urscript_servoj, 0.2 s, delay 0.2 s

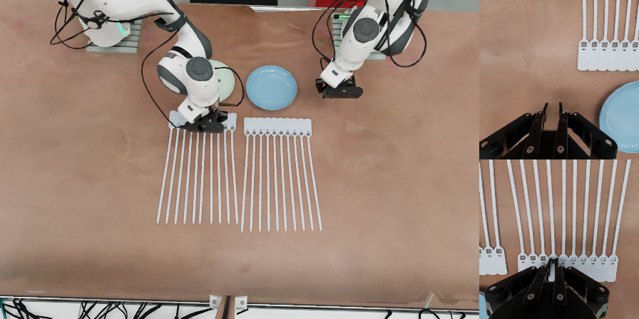R joints 32 33 16 -116 -15 147 59, 393 -82 24, -2 0 -100, -2 -100 0, 11. L joints -20 -1 -12 -169 -4 167 -29, 269 359 41, -1 0 -100, -1 -100 0, 27. Camera 860 20 1022, -31 1 -95, -2 100 1
servoj([0.5578, 0.5719, 0.2718, -2.0249, -0.2661, 2.5595, 1.0292]) # right
rq_move(222) # right
servoj([-0.3405, -0.0089, -0.2168, -2.9517, -0.0710, 2.9141, -0.4997]) # left
rq_move(176) # left

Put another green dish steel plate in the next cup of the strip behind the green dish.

servoj([0.5633, 0.5889, 0.2658, -2.0135, -0.2704, 2.5663, 1.0305]) # right
rq_move(223) # right
rq_move(178) # left
